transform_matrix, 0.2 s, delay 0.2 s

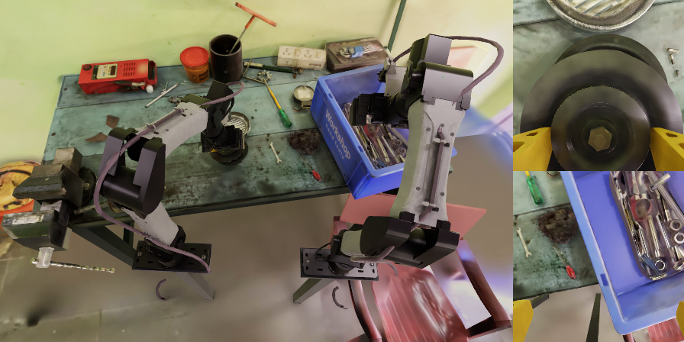R 268 -272 306, 47 1 -88, -1 -100 -1, 94. L 316 104 89, 23 -17 -96, 4 -98 18, 64. Camera -189 2 846, 49 1 -87, 4 -100 1
right matrix: 0.883 -0.007 0.469 0.268 -0.011 -1.000 0.005 -0.272 0.469 -0.010 -0.883 0.306; gripper: 0.094
left matrix: 0.972 0.043 0.232 0.316 0.083 -0.983 -0.165 0.104 0.220 0.180 -0.959 0.089; gripper: 0.064

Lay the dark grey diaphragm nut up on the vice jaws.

left matrix: 0.979 0.047 0.200 0.322 0.136 -0.877 -0.461 0.098 0.153 0.479 -0.864 0.150; gripper: 0.023
